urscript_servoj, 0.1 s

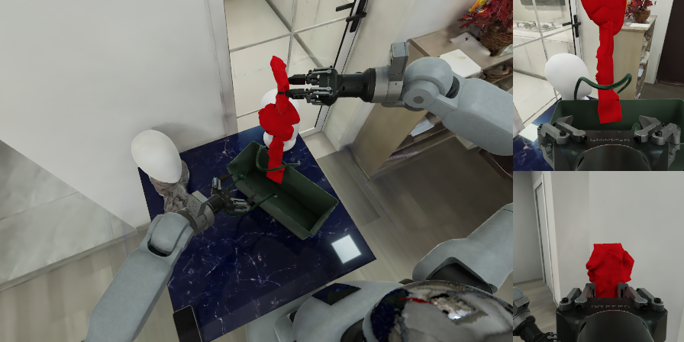R joints -99 -28 85 106 113 -20 -21, 518 -81 662, 54 82 -17, 84 -55 0, 33. L joints 149 17 -106 -117 -80 21 20, 470 51 343, 37 -80 -47, -91 -42 -1, 102. Camera 136 164 1109, 42 -19 -89, -42 -91 0
servoj([-1.7322, -0.4846, 1.4849, 1.8454, 1.9746, -0.3546, -0.3730]) # right
rq_move(171) # right
servoj([2.6075, 0.2960, -1.8451, -2.0451, -1.3917, 0.3642, 0.3493]) # left
rq_move(0) # left

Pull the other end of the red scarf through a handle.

servoj([-1.7114, -0.4863, 1.4505, 1.8647, 1.9745, -0.3407, -0.3596]) # right
rq_move(255) # right
servoj([2.6099, 0.3059, -1.8448, -2.0406, -1.3946, 0.3627, 0.3426]) # left
